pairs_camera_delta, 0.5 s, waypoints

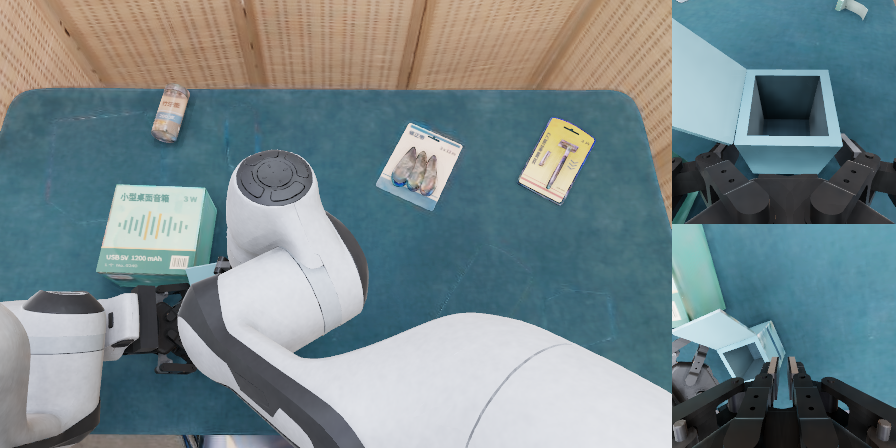R -118 104 704, -19 45 87, 97 25 8, 9. L -217 178 802, 71 12 69, 20 91 -36, 85. Camera 859, 1 -37 -93

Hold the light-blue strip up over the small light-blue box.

R: position x=+67 y=+27 z=+2 rotation rx=-1.7 ry=+12.7 rz=+23.8 grip=+9 | L: position x=-15 y=-3 z=-15 rotation rx=+0.0 ry=+0.0 rz=+0.1 grip=+1
